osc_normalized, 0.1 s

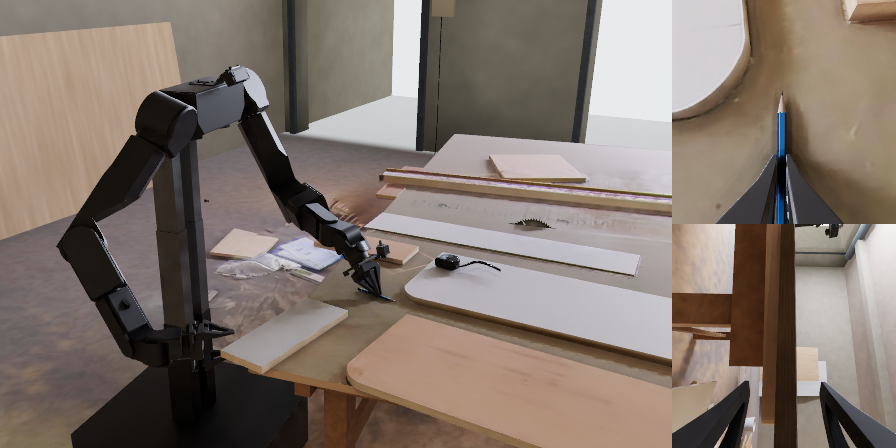R 262 -403 8, 88 48 0, 0 0 100, 55. L 510 -36 15, 58 -19 -79, -32 -95 0, 7. Camera 982 -1669 829, -32 88 -34, 94 34 0

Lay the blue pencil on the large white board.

[0.049, 0.029, 0.004, 0.000, 0.000, 0.000, -0.09, 0.020, 0.017, 0.073, 0.002, 0.002, 0.004, 1.00]
